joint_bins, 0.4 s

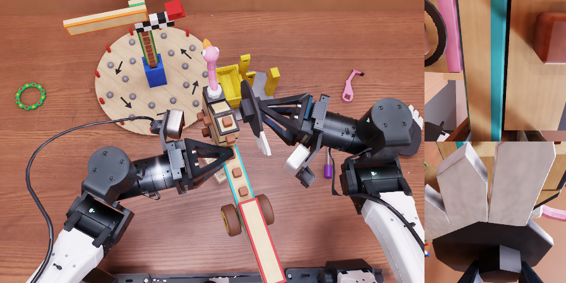R joints 3 66 42 24 -68 -88, 292 -81 337, 34 94 -1, 4 -1 100, 23. L joints -28 59 34 24 50 -91, 215 -9 322, 21 -98 0, 3 0 100, 27. Camera 48 24 895, 32 -2 -95, -3 -100 1

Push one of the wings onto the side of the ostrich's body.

134 128 128 126 135 128 0 128 128 128 128 128 128 0
